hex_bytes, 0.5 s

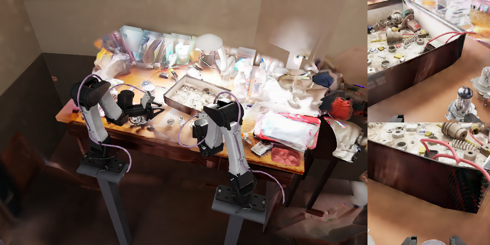R 93 981 1037, 5 27 96, 100 -3 -4, 16. L -116 908 1072, 91 19 38, 39 -1 -92, 31. Camera 1038, 0 68 73, 100 0 0

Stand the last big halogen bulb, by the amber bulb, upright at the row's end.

7FF7FB7FC816801800A70800800800800800800A47
